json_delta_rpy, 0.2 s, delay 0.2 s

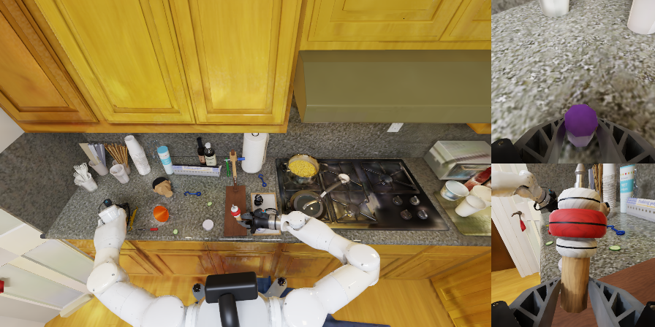R 442 -28 108, 28 92 -26, 92 -33 -21, 23. L 596 691 24, 59 44 -68, 60 -80 0, 25. Camera -87 -37 1111, 67 -4 -74, -6 -100 -1

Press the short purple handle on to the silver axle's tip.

{"right": {"grip": 0.00}, "left": {"position": {"x": -5.6, "y": -36.1, "z": 19.5}, "rotation": {"roll": -1.7, "pitch": 0.2, "yaw": -3.7}, "grip": 0.00}}
